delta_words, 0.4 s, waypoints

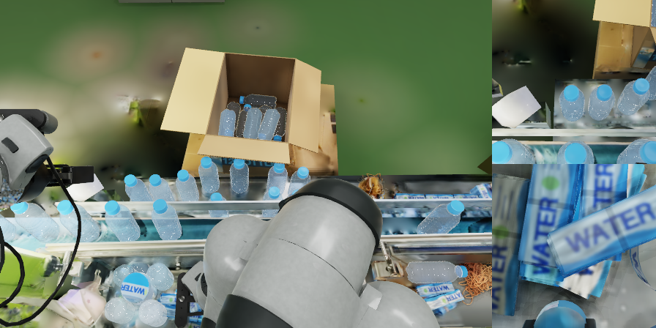R -87 1030 127, -11 99 -1, -3 1 100, 33. L -329 562 296, 0 87 50, 100 0 0, 89. Camera 1068, 0 87 49, 100 0 0

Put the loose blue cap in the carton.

R right 18 up 54 near 2 tipright 1 close 33
